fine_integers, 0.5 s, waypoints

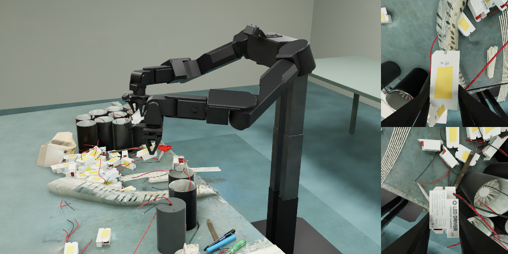R 540 -248 211, 8 7 -99, 59 -81 -1, 39. L 598 224 226, 8 1 -100, -33 -94 -4, 41. Camera 965 1698 866, -31 -89 -34, -94 33 0
54017,-24782,21054,-29428,-9520,-1452,3878,59846,22386,22609,-30678,5290,-1160,4116

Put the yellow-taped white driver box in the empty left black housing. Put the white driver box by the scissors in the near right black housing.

51346,-33625,22979,-30409,-9156,1453,0,56113,36741,23401,-30706,4084,2775,0
